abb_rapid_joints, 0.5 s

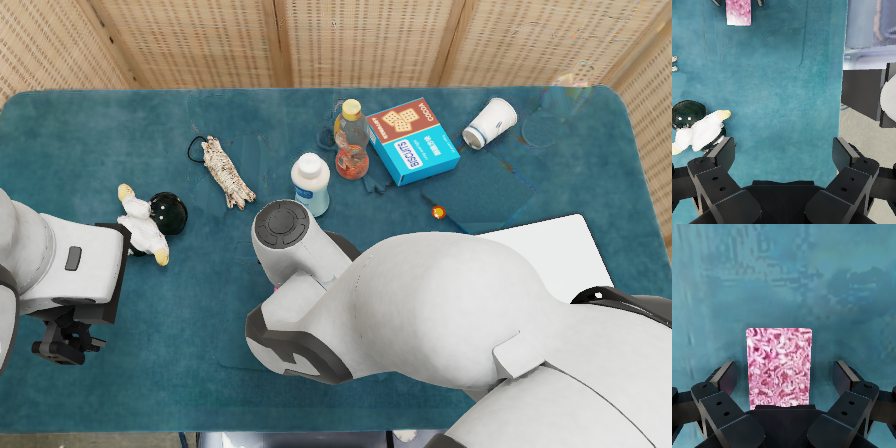R joints 17 24 14 -135 -16 157 91, 417 25 11, -1 -1 -100, -100 2 1, 85. L joints 0 -40 -1 -153 0 112 46, 329 244 304, -2 0 -100, -100 2 2, 85. Camera 218 -29 867, 36 -2 -93, -1 -100 2
T_ROB_R: MoveAbsJ [16.9,24.5,14.2,-135.3,-15.6,157.4,90.8], vmax, fine, tool0;
T_ROB_R: g_MoveTo 84.9;
T_ROB_L: MoveAbsJ [-0.5,-40.0,-0.6,-152.9,-0.3,111.8,45.8], vmax, fine, tool0;
T_ROB_L: g_MoveTo 85.0;

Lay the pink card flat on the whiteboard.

T_ROB_R: MoveAbsJ [17.6,26.2,13.3,-134.5,-16.3,158.6,91.4], vmax, fine, tool0;
